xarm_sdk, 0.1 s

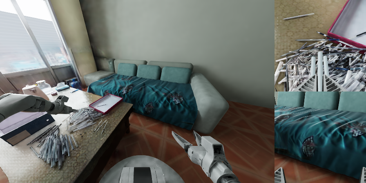R 333 -257 133, 93 0 -37, 0 -100 0, 119. L 591 588 72, 63 -1 -78, -2 -100 -1, 7. Base. Camera 37 23 593, 87 0 -49, 0 -100 -1
right.set_servo_cartesian([332.7, -257.5, 133.4, 180.0, -68.0, -0.2])
right.set_gripper_position(843)
left.set_servo_cartesian([590.5, 588.1, 72.3, -179.5, -39.2, -1.7])
left.set_gripper_position(51)
base.move(0.0, 0.0, 0.0)

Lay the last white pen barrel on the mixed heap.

right.set_servo_cartesian([332.6, -257.5, 133.3, 180.0, -68.0, -0.2])
left.set_servo_cartesian([592.3, 584.2, 66.6, -180.3, -39.3, -1.1])
left.set_gripper_position(0)
base.move(-0.2, 0.0, 0.0)
